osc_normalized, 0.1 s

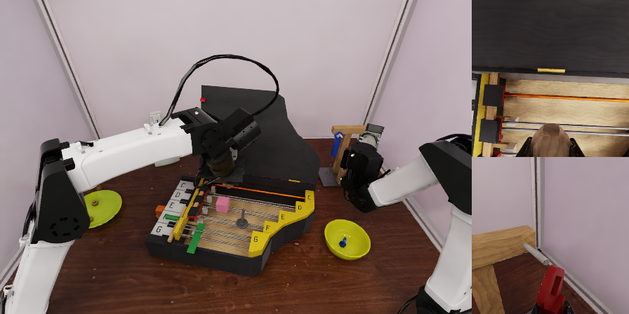R 451 -417 165, 83 -56 -4, -56 -83 4, 18. L 327 9 171, 49 -11 -87, -21 -98 1, 30. Camera -163 -8 630, 78 -1 -62, -2 -100 -1

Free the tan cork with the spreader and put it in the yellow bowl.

[0.002, -0.002, 0.002, 0.000, 0.000, 0.000, 1.00, 0.000, 0.000, 0.000, 0.000, 0.000, 0.000, 1.00]
